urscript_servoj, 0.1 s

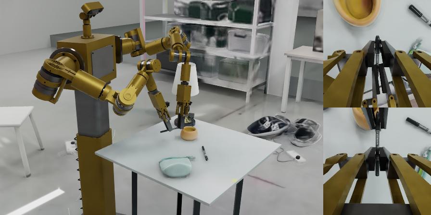R joints -29 91 42 -84 36 105 23, 414 -4 102, 29 24 -93, 73 -68 5, 7. L joints -21 86 38 -68 -133 55 -107, 462 47 98, 1 -27 -96, 71 -68 19, 12. Camera 984 -1677 862, -32 88 -34, 94 34 0
servoj([-0.5041, 1.5835, 0.7354, -1.4625, 0.6320, 1.8382, 0.4031]) # right
rq_move(235) # right
servoj([-0.3714, 1.5048, 0.6648, -1.1883, -2.3218, 0.9549, -1.8664]) # left
rq_move(220) # left

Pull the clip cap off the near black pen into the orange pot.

servoj([-0.5039, 1.5847, 0.7363, -1.4624, 0.6336, 1.8409, 0.4064]) # right
rq_move(255) # right
servoj([-0.3703, 1.4916, 0.6677, -1.1846, -2.3193, 0.9588, -1.8631]) # left
rq_move(255) # left
